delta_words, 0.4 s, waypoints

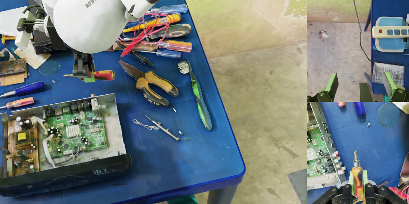R -149 643 482, -2 100 -2, -2 2 100, 18. L -686 309 281, -11 88 46, 96 -3 28, 87. Camera 709, -1 85 53, 100 1 0

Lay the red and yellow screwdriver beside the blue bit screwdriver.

R left 58 down 12 near 7 tipaway 1 ccw 11 tipright 1 close 18 L open 1
